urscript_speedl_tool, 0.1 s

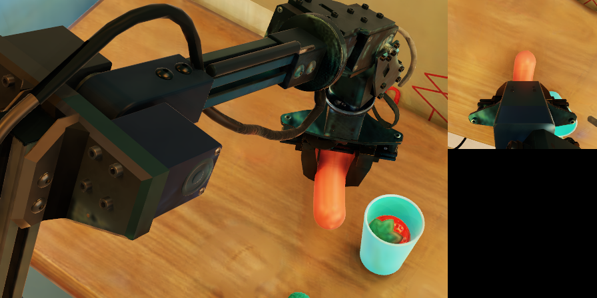R 94 539 359, -2 100 -2, 98 1 -19, 24. Camera 595, 0 82 57, 100 0 0

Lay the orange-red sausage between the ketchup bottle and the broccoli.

speedl(in_tool([0.000, 0.000, 0.000, 0.00, 0.00, 0.00]), a=5)
rq_move(254)
